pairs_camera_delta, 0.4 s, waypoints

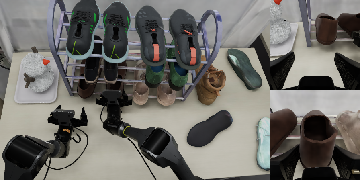R -97 10 1085, -1 -63 78, 100 3 4, 73. L -285 88 1013, -2 -62 78, 99 9 10, 97. Camera 1046, 9 -44 -90

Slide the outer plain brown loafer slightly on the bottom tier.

R: position x=-1 y=+1 z=+2 rotation rx=+0.3 ry=-0.3 rz=-2.0 grip=+21 | L: position x=+0 y=+0 z=+0 rotation rx=-0.2 ry=+0.0 rz=+0.3 grip=+1
